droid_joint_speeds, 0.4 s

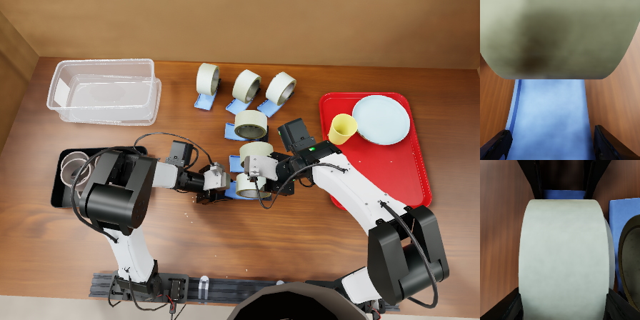R joints 25 95 62 -41 -25 -62, 276 -36 114, 3 49 -87, 100 0 4, 48. L joints -8 114 42 -3 55 72, 280 63 16, 2 -84 -55, -100 -3 1, 54. Camera 0 13 908, 39 2 -92, 5 -100 0

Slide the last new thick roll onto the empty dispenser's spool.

[0.00, 0.05, 0.02, -0.08, -0.05, 0.00, 0.96, 0.00, 0.00, 0.00, 0.00, 0.00, -0.01, 0.85]
